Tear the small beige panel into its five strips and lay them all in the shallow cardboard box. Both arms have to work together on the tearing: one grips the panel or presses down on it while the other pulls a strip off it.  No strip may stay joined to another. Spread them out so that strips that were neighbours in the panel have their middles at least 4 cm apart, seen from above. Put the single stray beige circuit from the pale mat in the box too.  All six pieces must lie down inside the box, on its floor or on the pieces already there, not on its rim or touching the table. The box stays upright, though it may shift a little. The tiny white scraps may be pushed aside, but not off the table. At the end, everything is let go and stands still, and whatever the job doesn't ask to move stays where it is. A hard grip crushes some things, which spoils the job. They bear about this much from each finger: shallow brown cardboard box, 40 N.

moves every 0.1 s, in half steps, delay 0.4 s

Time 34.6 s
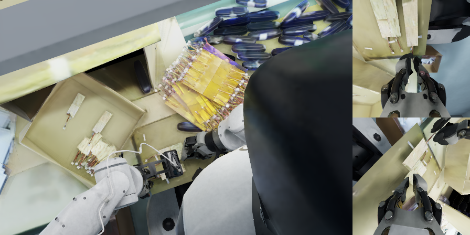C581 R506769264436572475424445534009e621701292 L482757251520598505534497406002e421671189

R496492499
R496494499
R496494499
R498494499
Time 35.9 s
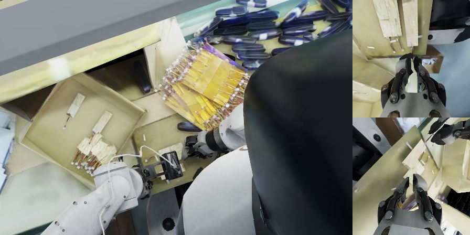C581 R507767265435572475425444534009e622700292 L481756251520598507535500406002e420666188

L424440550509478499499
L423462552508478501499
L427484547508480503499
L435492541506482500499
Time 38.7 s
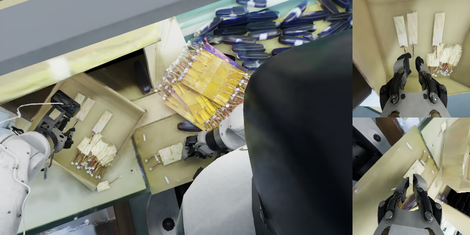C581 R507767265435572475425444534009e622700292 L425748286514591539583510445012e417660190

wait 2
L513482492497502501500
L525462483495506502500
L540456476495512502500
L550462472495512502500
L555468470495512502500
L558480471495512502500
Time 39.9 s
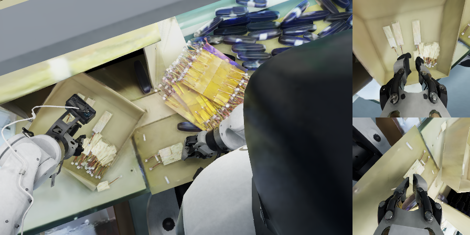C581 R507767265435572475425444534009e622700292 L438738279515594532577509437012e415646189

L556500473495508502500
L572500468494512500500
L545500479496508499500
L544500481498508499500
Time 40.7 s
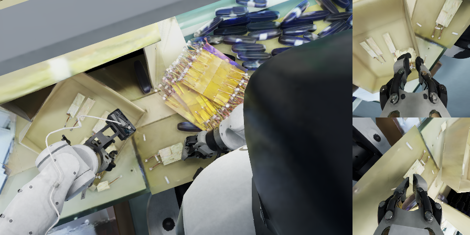C581 R507767265435572475425444534009e622700292 L458738270516596524568507427012e415650189

L550524477495510502500
L567526470494512500500
L552538478494510498500
L529546489496508499500
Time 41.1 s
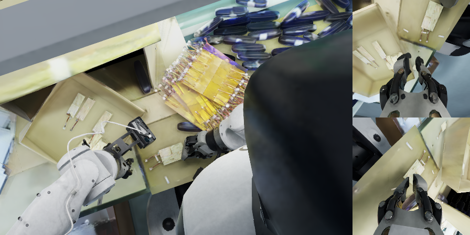C581 R507767265435572475425444534009e622700292 L468739265517597519563504423012e417658188

L516546491
L513536494498502499500
L511528491
L508524494498502499500
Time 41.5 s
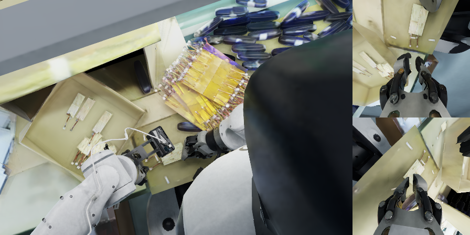C581 R507767265435572475425444534009e622700292 L479747260518597514557502418012e421669188

L506522496
L503518497498502499500
L503516497
L503514499
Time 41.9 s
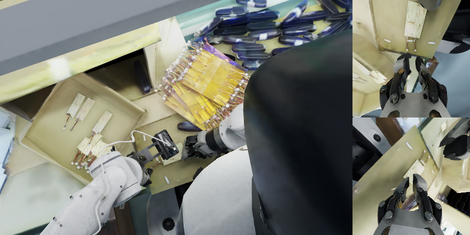C581 R507767265435572475425444534009e622700292 L480753259518598513556501417012e424674188

L504514499498502499500
L503514497
L502508501
L500504500
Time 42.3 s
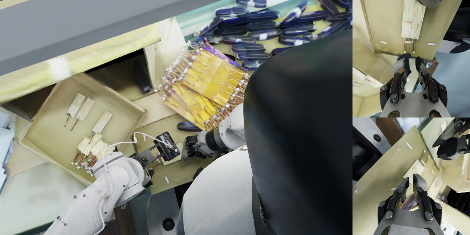C581 R507767265435572475425444534009e622700292 L481756259518598512555501417012e425676188

hold
hold
hold
L501514503
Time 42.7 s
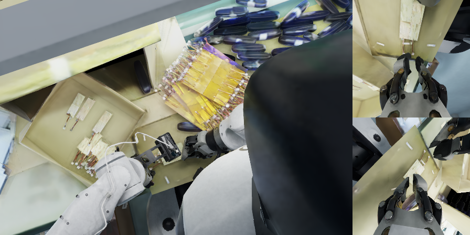C581 R507767265435572475425444534009e622700292 L482758259518598511555500416012e426678188

L502528505500502500500
L505530504
L505526504
L505520504
L505516504
L503510503500500500489
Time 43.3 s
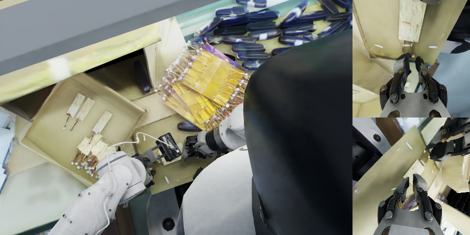C581 R507767265435572475425444534009e622700292 L482762259518598511554500416012e427680188

L502506501500500500489
L498504499
L498504499
R496508499 L504502489
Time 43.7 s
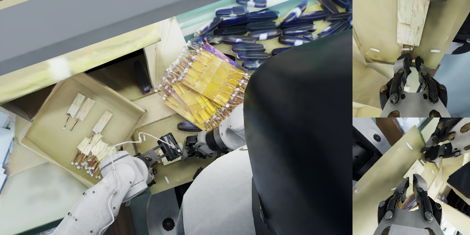C581 R507767265435572475425444534009e622700292 L483765260518598511554500416004e428682189

R491514497 L510500476499496502500
R489518494 L515500469
R487518494 L515500467498498499499
R492522493 L506500481
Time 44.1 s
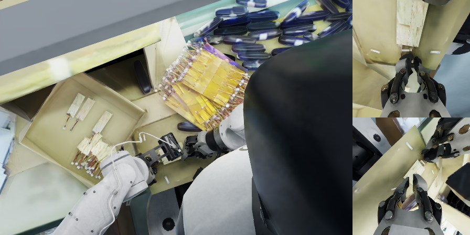C581 R506767265435572475425444534009e621700292 L483766260518598512554500416002e429682189

R496522494 L503500491
R499516496 L498496493486500491499
R503510497 L499494489472500482499
R505510498 L491488495470500481499
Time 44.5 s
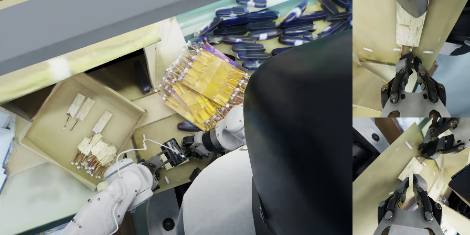C581 R504771265435572475425444534009e619701292 L485765255517598512556500417002e429681187

R506510500 L489486496470500481499
R508510503 L485484493484500492499
R504506499 L482482496
R504506499 L487478487516500510499
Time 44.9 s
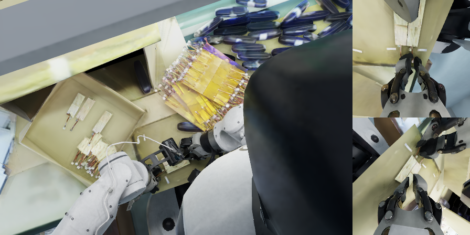C581 R503771263434571474425443535009e618702292 L486764253529596496555480419002e428681189

R504504499 L487478487528500516499
R508496501 L498480482521502512499
R512490502 L500488487512500508499
R511488504 L499492496508500507499
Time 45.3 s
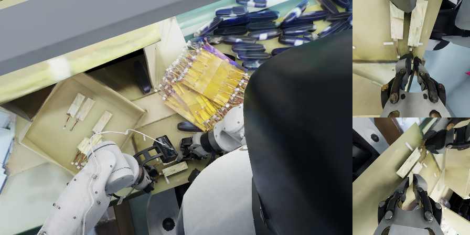C581 R503772264435571475425443535009e618702292 L482761252529596494555478419002e426679190

R505486504 L501494496507500504499
R501482503 L501494496506500502499
R501484503 L500494494506500502499
R503484503 L499496496505500504499
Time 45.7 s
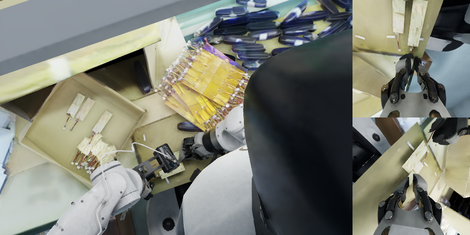C581 R505771264436572475424444534009e620701292 L482758249521598506556493417002e423672185

R503484503 L502496494505500504499
R501488504 L501496496
R497492503 L502498494
R497494501
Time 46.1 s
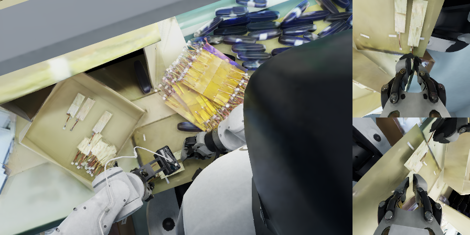C581 R506769264436572475424444534009e621701292 L482757249519598510556498417002e423670184

R497494501
R497494501
R497496501
hold
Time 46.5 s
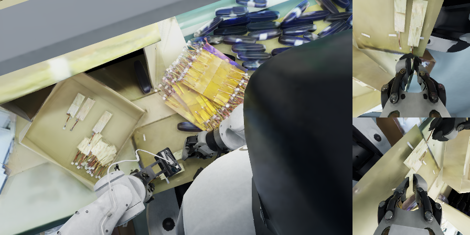C581 R507768264436572475424444534009e622700292 L482757249518598512556500417002e423669184

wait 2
R511486506 L486482510500494500499
R521472512 L473466518500488500499
R535458520 L452444534501482503499
R542448525 L440428545503476503499
R533460522 L435438550505478504499
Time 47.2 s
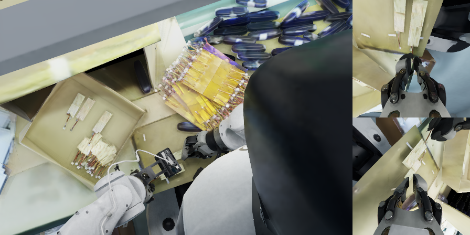C581 R507767265435572475425444534009e623699292 L482756248518598511557499418002e422667184

R521474513 L438454545503482503499
R516480508 L441460543501480503499
R509488503 L436474546503478503499
R502496501 L433486549503478503499
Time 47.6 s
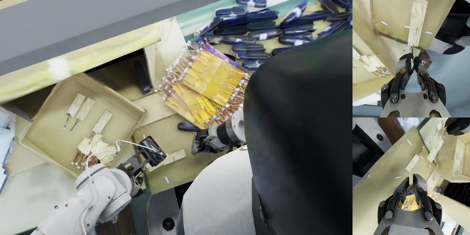C581 R515758269435572475425444535009e630694294 L471744255516598514570498428002e417656186

Re498490512 L431490546501478503499
Re497490514 L433500547501476503499
L436512546501476503499
L449516540502478501499
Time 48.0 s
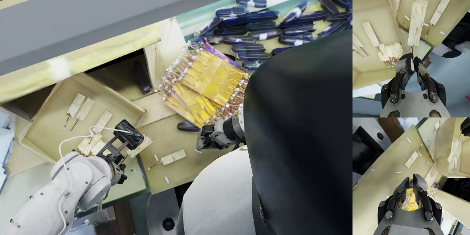C581 R517755270435572475425444534009e633692295 L460739262514598516580499440002e415648188

L464536530502482501499
L476554521502484501499
L488552511501486498499
L492544506501492498499e519550494
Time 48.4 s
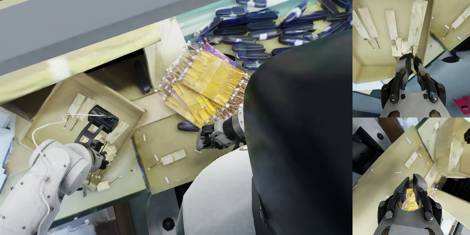C581 R516755270435572475425444534009e632691296 L447741270510598518588500453002e416653188

L496540505501496498499e518546496
L500528500
Re499492510 L500510500498498499514
Re499492510 L500500500500498500511
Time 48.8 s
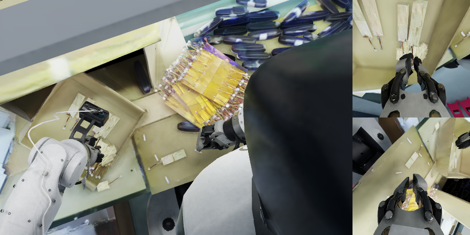C581 R517755270435572475425444534009e632691296 L444749273508598520592501460002e418662188

L499488502500500500507
L499480502
L497478503
L497480503
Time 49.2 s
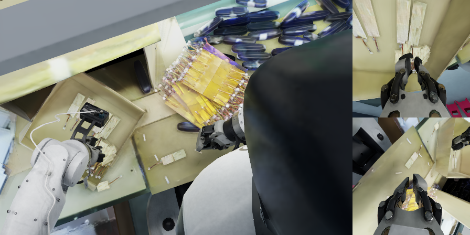C581 R516755270435572475425444534009e632690297 L443754273508598520593500462011e420667188

L497484501
L499486502
L499486502
L497486501
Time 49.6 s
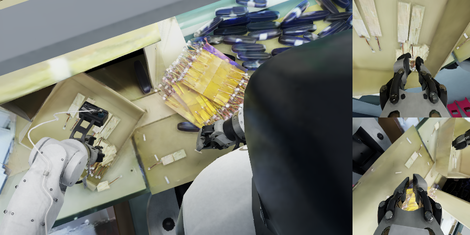C581 R516755270435572475425444534009e632690297 L443751273508598519592500462011e419665188

L497488501
L497494501
hold
hold
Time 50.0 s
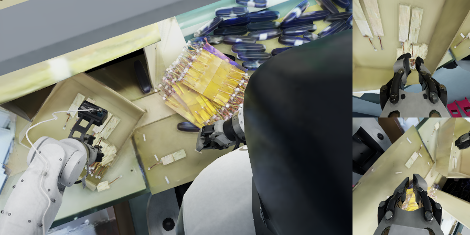C581 R516755270435572475425444534009e632690297 L443748273508598519592500462011e419663188

hold
L505478498500506500500
L511460493500514500500
L532458488502522501500
L551464481502526501500
L541480484500518500500
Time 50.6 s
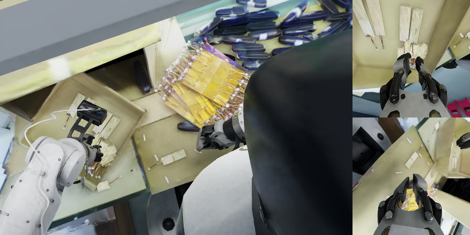C581 R516755270435572475425444534009e632690297 L444746273509598519592499461011e418660188

L542492487500518500500
L558496479500524500500
L561496483501520498500
L561500483501520498500
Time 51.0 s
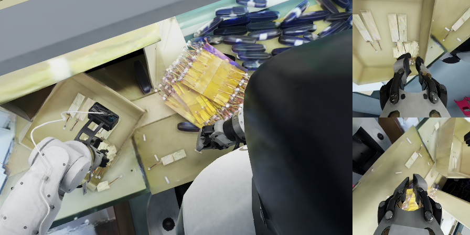C581 R516755270435572475425444534009e632690297 L451739270511598518585500448011e417655188

L568504481501526498500
L563504481499522497500
L556520483501520498500
L556536483501524498500
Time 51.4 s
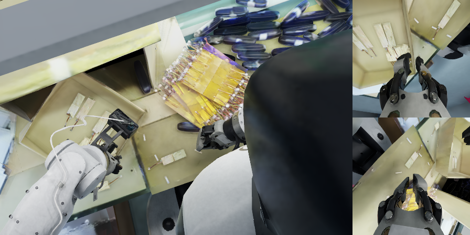C581 R516755270435572475425444534009e632690297 L462739266513598516576501435011e418659187

L548530483499520497500
L529536491501514498500
L513542492500512500500
L514542490498508499500
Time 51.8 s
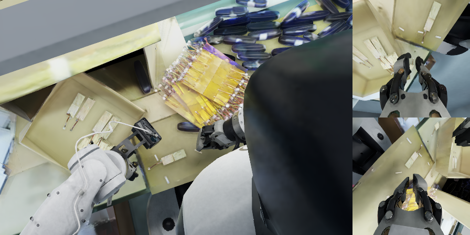C581 R516755270435572475425444534009e632690297 L474743262516598514564501423011e420667187

L513534492498506499500
L511528493499506497500
L508522496499506497500
L506520496
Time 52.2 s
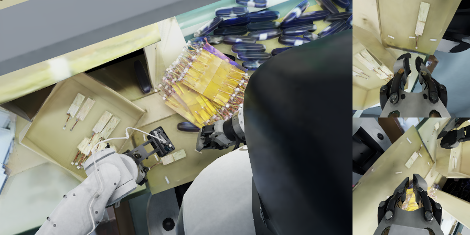C581 R516755270435572475425444534009e632690297 L478750260516598513557501418011e423673187

L505516498500504500500
L504514499
L504514499
L504514499500504500500
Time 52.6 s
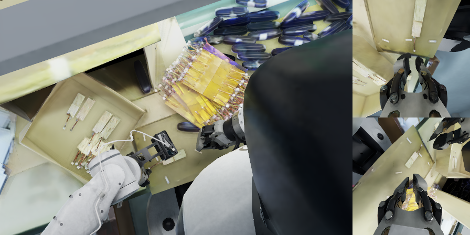C581 R516755270435572475425444534009e632690297 L479755259518598511554500416011e425676187

L505512498
L504506499
hold
hold
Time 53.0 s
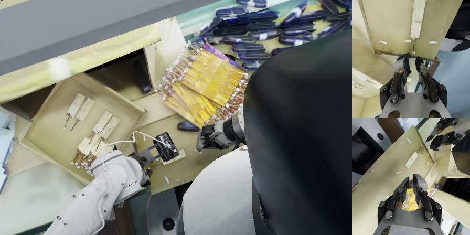C581 R516755270435572475425444534009e632690297 L480757259517598511551500414011e426677188

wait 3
L503514503
L504528506500502500500
L506530502
L506524502
L506520502
